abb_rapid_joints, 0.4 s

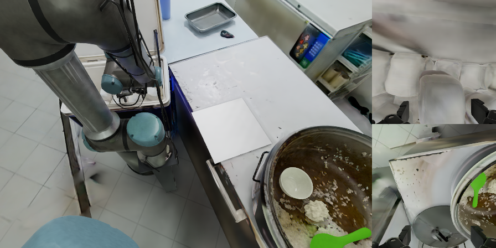R joints 46 -126 109 -96 -71 -41, 378 -370 684, 48 -2 -88, 1 100 -2, 88. L joints 168 -86 150 -153 -90 -10, -62 627 229, 1 -1 -100, -100 5 -1, 88. Camera 62 2 1009, 12 47 -88, 97 -24 0
T_ROB_R: MoveAbsJ [45.9,-125.8,109.3,-95.6,-71.3,-40.6], vmax, fine, tool0;
T_ROB_R: g_MoveTo 87.6;
T_ROB_L: MoveAbsJ [167.6,-86.1,149.7,-153.3,-90.4,-9.8], vmax, fine, tool0;
T_ROB_L: g_MoveTo 87.6;

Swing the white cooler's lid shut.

T_ROB_L: MoveAbsJ [166.8,-87.3,148.4,-150.9,-90.4,-10.7], vmax, fine, tool0;
